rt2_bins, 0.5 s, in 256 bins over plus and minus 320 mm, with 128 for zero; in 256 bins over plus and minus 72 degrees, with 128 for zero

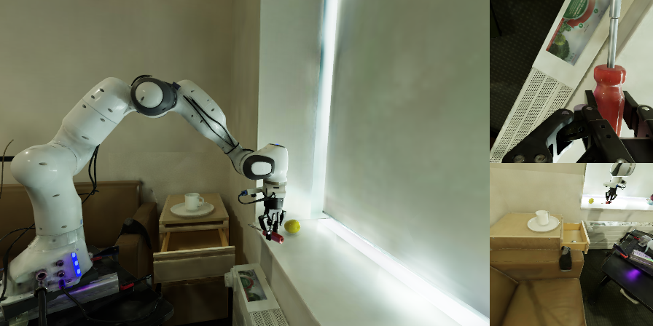R 553 -391 119, -1 2 -100, 99 -16 -1, 30. Camera -201 -843 520, 78 61 -14, 62 -79 2

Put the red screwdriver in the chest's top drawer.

0 157 213 117 128 128 210 255
